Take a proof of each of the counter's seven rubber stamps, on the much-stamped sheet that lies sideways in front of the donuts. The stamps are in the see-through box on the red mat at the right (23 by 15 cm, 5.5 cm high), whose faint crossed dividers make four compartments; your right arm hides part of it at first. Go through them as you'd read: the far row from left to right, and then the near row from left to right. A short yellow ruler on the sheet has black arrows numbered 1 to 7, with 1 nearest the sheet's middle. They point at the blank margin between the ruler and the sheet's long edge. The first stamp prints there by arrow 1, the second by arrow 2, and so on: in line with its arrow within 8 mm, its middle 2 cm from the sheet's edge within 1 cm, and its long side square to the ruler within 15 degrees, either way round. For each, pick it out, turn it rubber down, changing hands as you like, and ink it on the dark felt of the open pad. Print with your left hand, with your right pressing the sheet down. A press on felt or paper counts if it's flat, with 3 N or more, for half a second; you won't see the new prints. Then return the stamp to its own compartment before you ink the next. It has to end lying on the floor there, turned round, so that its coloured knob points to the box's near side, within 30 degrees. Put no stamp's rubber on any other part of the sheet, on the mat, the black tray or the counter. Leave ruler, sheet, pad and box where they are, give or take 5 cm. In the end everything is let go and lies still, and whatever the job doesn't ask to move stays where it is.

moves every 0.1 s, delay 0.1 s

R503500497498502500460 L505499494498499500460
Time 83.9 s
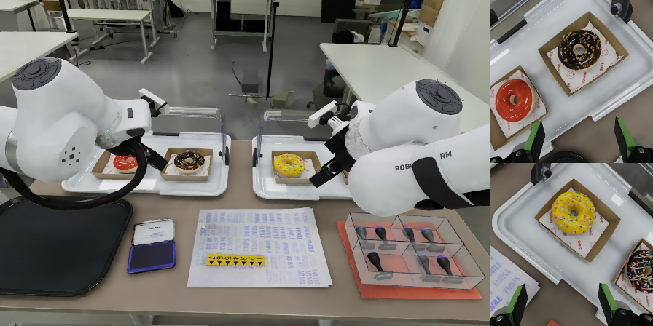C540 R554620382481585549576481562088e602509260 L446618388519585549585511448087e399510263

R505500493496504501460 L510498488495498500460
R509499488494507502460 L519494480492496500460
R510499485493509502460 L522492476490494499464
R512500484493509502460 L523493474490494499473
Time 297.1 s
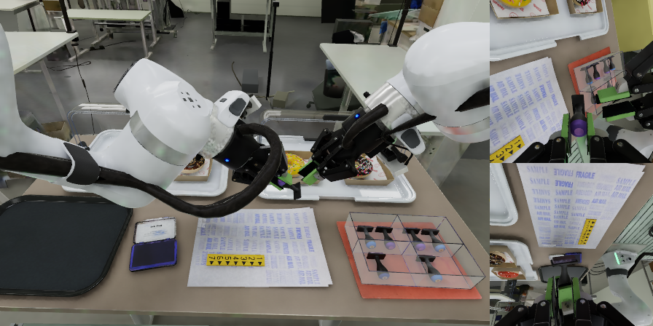C540 R535600355436577494510500400023e632514259 L526603355575565507565427481023e410511272

hold
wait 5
R496504500
R492509499
R486515499500501501500
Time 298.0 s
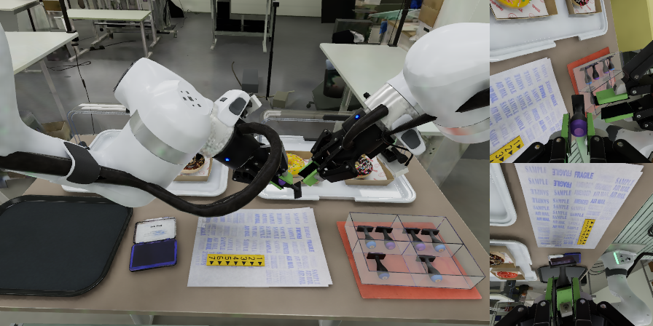C540 R534600354436577494510500400023e631514260 L527603355576565507565427481023e410511272

R484519500
R489514501
R494507502
R498501502
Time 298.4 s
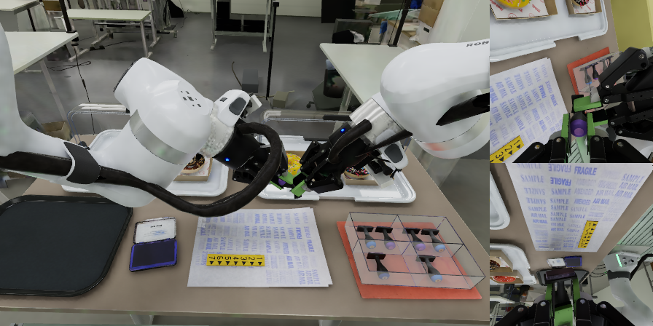C540 R529606354436577494509500400023e629513263 L527603355576565507565426481023e410511272

R498500502
R498501502
R499501502
R499501502500500500476
R499501502500500500476
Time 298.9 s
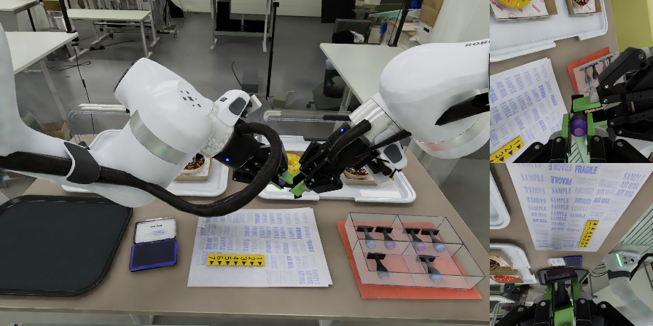C540 R529606354436576494509500400022e628513263 L527603355576565507565426481023e410511272

R499500501500500500480
R499500500500499501487
R499500499500499501487 L500500500500500500515
R499500499500500500487 L500500500500500500515
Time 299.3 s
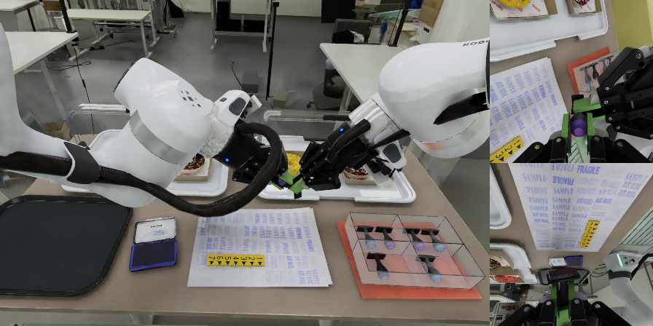C540 R529607355435576494509500400013e628513264 L527603355576565506565426481023e410511272

L497498500500500500515
L494496499500500500508
R503500501 L484488498
R502500500 L476481496
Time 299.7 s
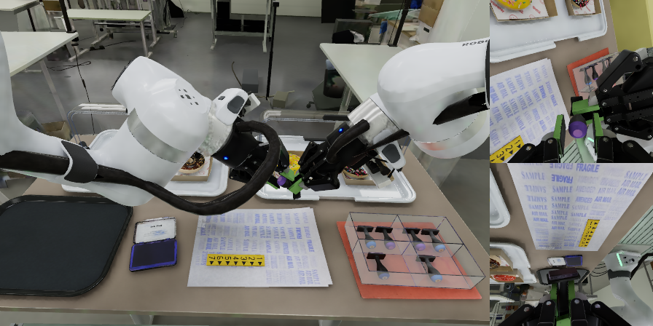C540 R529606354435576494509500400013e628513264 L525601355576565507565426481038e409510271

R509502498501496498490 L472481498
R516503496502492497490 L474486499
R528505494502488495490 L476491502499500501540
R534506492503485494490 L476490503499500500540
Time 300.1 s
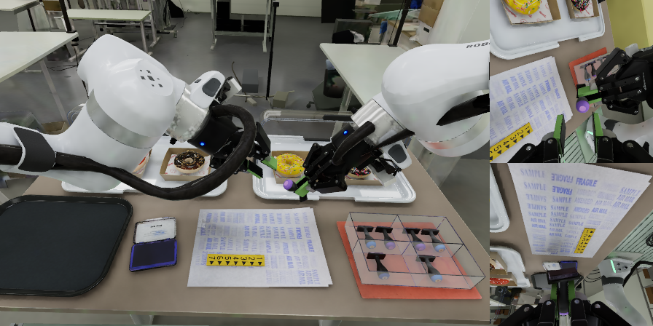C540 R533608353439579491517502402013e629513263 L515594355576565507565426481039e402510263

R524504494502490495490 L484494501499500500540
R522503495502490495490 L485495500500500501537
R527506493504486494490 L483494501500500501529
R525505495502490495490 L484493501500500501519
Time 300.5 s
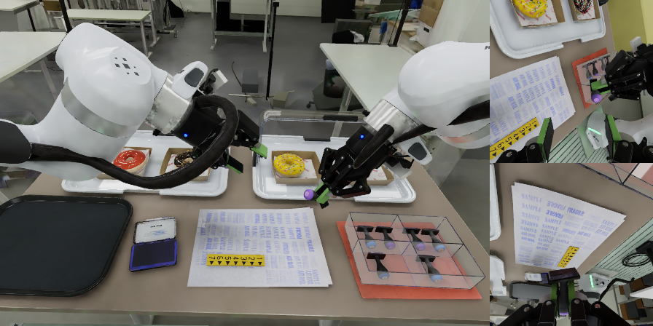C540 R544611350448584484536504407013e631514261 L509591357576565507565426481072e399510260

R525504495502490496490 L488497499499501500511
R528506492503486493490 L494500499
R525505495502490494490e498500494 L494499500
R525503495503490496490 L496499499
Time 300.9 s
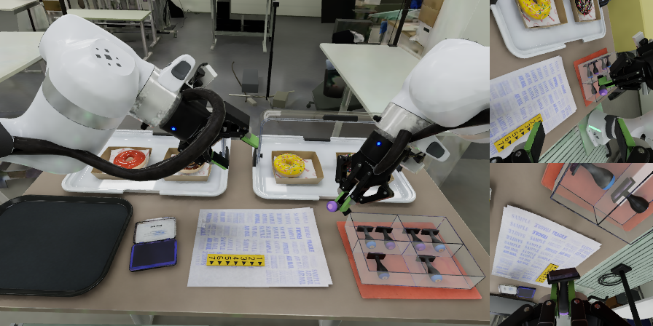C540 R555613347459589479551503414013e631514259 L505589357576564507564426481087e397510257

R528506493504486494490 L498501498
R524505494502490495490 L499502499
R524503494502490495490
R529506493503486494490
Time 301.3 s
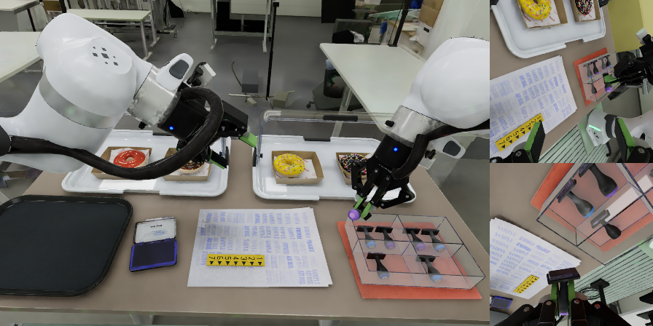C540 R566615345469592476565503424013e632514256 L504589357576564506564426481087e397510257

R524505494503490495490
R524505494503490496490
R529507492503486494490
R524505494502490495490
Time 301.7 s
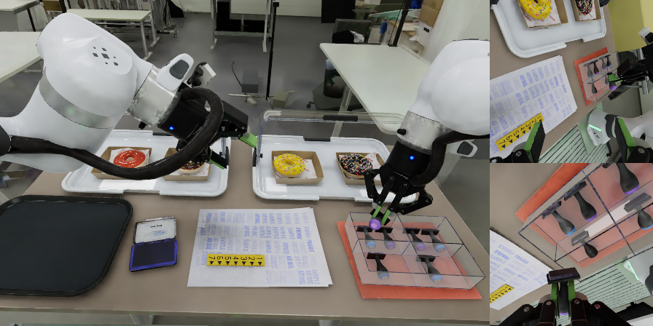C540 R576618342481595476578500437013e634515253 L504589357576565506564426481087e397510257

R523504494503490495490e500502487
R529506493504486493490e500502485
R524506494503491495490
R524504494503491496490
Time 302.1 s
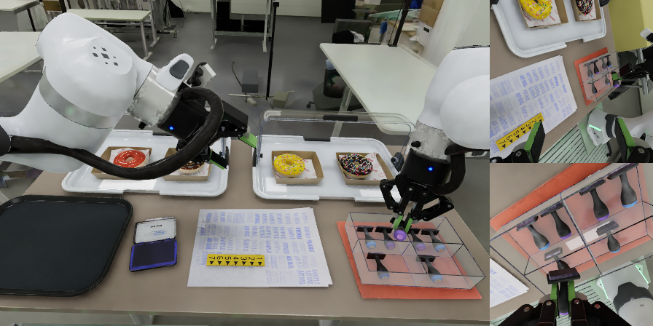C540 R587620339493597477587495451013e634516249 L504589357576565506565426481087e397510257

R530506493503486494490
R525506494503490495490
R523505494503490496490
R529505494504486494490
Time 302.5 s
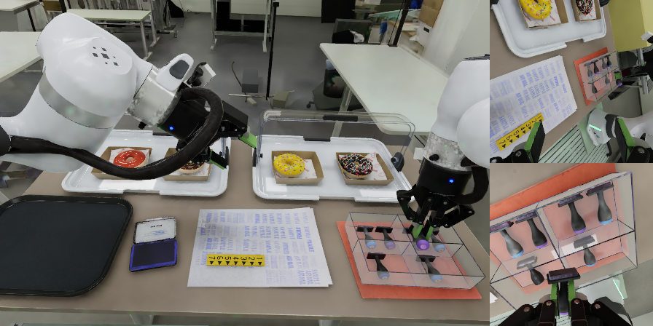C540 R598623337503598481593491466013e637519243 L504589357576565506565426481087e397510257

R524506494503490494490
R521505494503491496490
R520504496502489495490
R522505494503490495490
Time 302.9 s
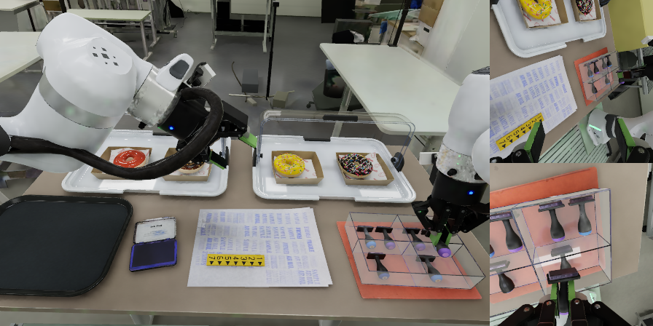C540 R607625335514598486597484481013e639521237 L504589357576565506565426481087e397510257

R515503496502494497490
R512502497502495498490e499505488
R510502499501495498490
R510503498502496498490
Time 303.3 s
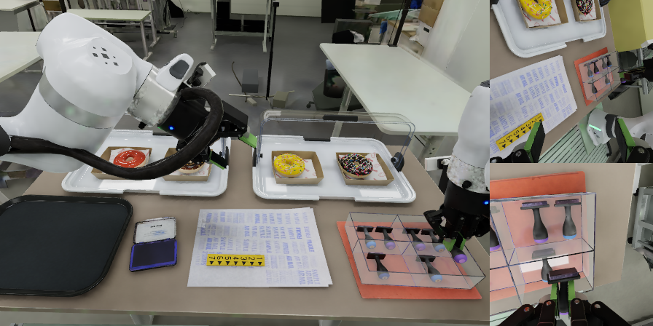C540 R614626333519598490597480491013e640524232 L504589357576565506565426481087e397510257

R508502498502496499490
R508501498501497499490
R508502498501497498490
R506502499501497498490
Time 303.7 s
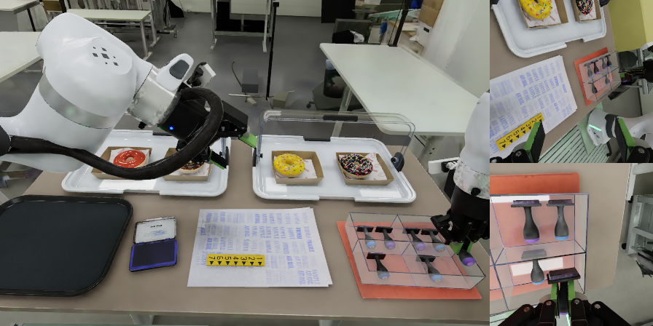C540 R617627332522597492597478496013e639526229 L504589357576565506565426481087e397510257

R504501499
R505500499501498500490
R504500499
hold
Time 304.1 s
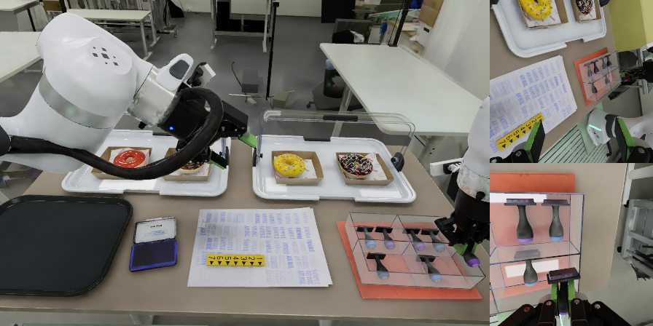C540 R619627332524597494597476499013e639526227 L504589357576565506565426481087e397510257

hold
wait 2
R500505501
R500510502
R500522502
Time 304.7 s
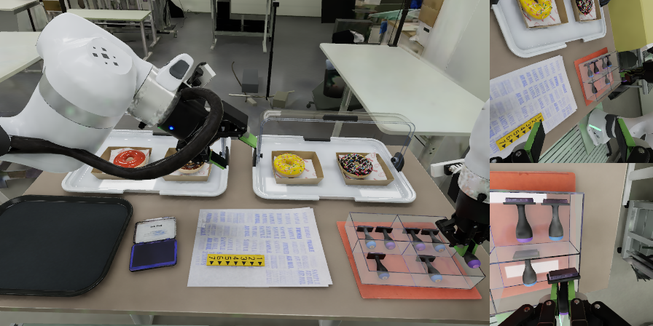C540 R619628332524597495597476499013e639526227 L504589357576565506565426481087e397510257

R500530502
R500531501
R500526501
R500516501
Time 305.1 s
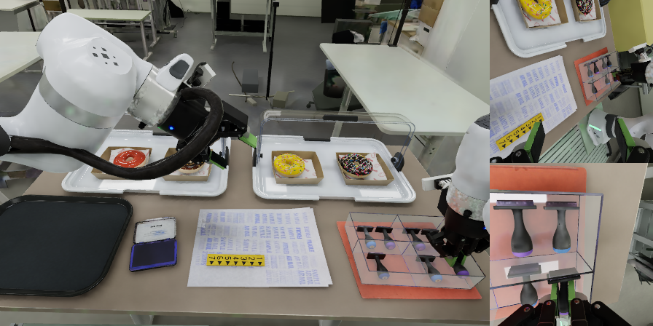C540 R619639332524597494597476499013e637522233 L504589357576565506565426481087e397510257

R500511501
R500505500
R500503500
hold
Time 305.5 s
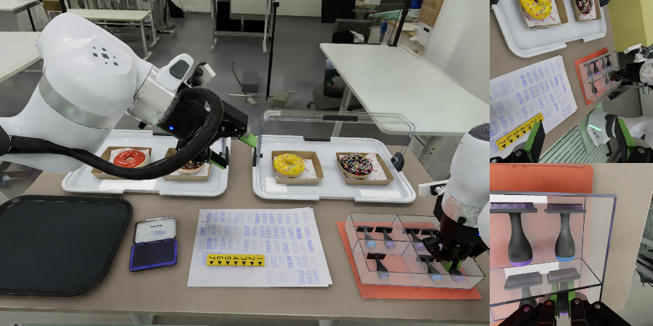C540 R620643332524597494597476499013e636520236 L504589357576565506565426481087e397510257

hold
R499499500499500499514
R499497500499500499511
R495481501500501499511e510508492
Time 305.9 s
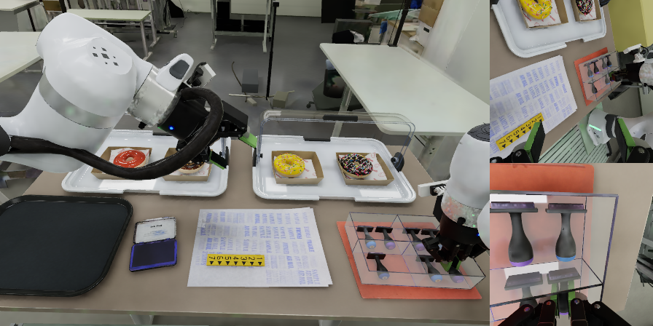C540 R619643332524597494597476499017e636521236 L504589357576565506565426481087e397510257

R492467502e514513484
R491454501
R493452500
R495453499
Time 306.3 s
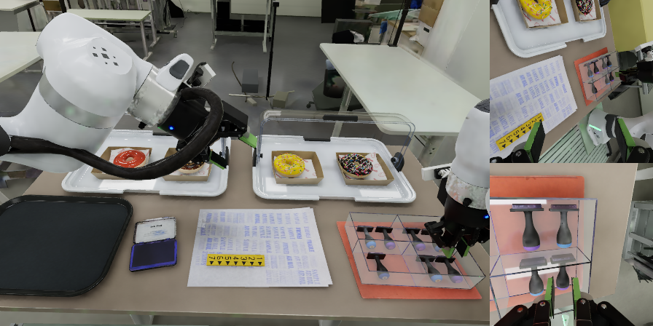C540 R617629333524597495597475498024e641525231 L504589357576565506565426481087e397510257

R497456498
R500467498499500501540
R500474498499499501540
R499488498499499500540
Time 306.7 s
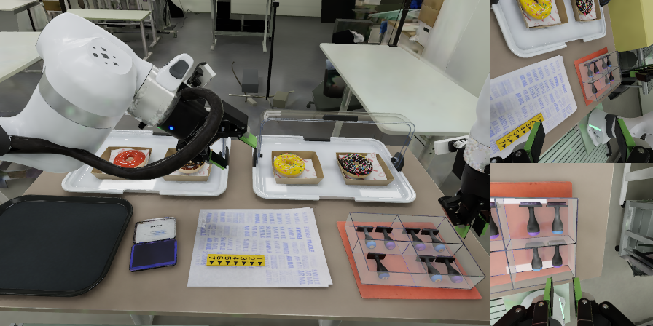C540 R616613333524597494597476498031e643528227 L504589357576565506565426481087e397510257

R498496498499500499540e495498499
R499501499500500500540e495497499
R499500500500500500535
R500500499500500500526
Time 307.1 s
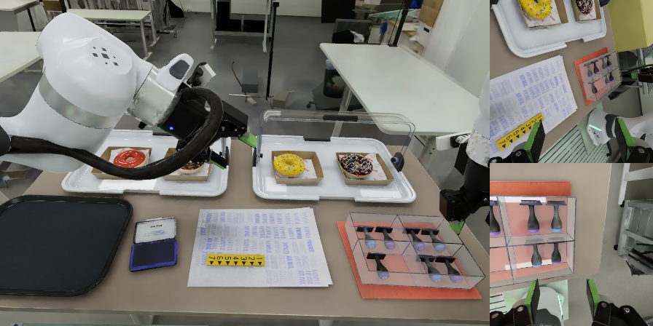C540 R616611333524597494597476499065e642528227 L504589357576565506565426481087e397510257

R499500498499500500518
R499499499500500500510
hold
hold
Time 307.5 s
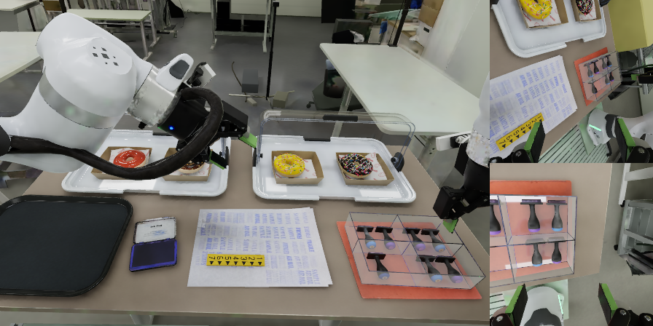C540 R616611333524597494597476499087e642528226 L504589357576565506565426481087e397510257

hold
hold
hold
hold
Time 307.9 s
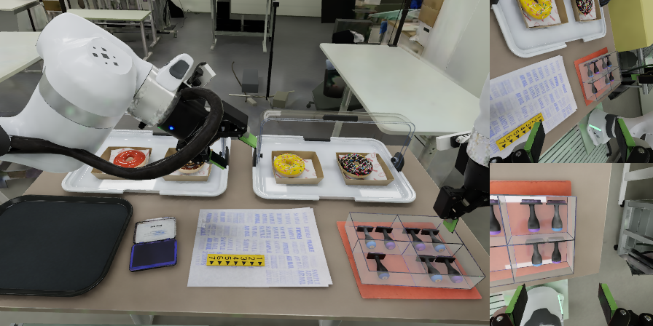C540 R616611333524597494597476499087e642528226 L504589357576565506565426481087e397510257

hold
hold
hold
hold
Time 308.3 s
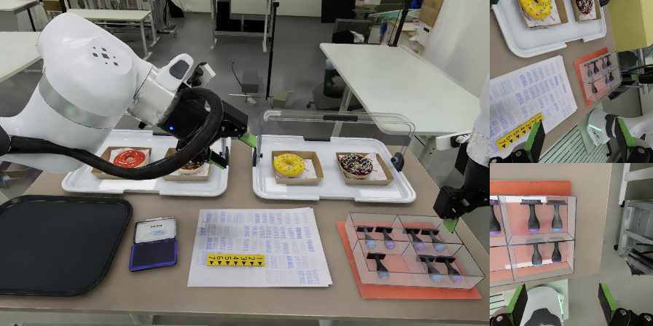C540 R616611333524597494597476499087e642528226 L504589357576565506565426481087e397510257

hold
hold
hold
hold
